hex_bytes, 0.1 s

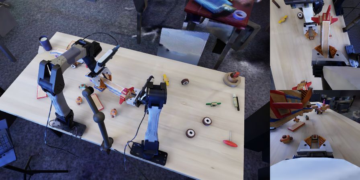R -51 1016 605, -88 19 45, 45 1 89, 31. L -166 873 596, 48 81 -34, -56 -2 -83, 31. Camera 1037, 0 85 53, 100 0 0

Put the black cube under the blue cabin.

800800800800800800FFF7FD805805800800800FFF
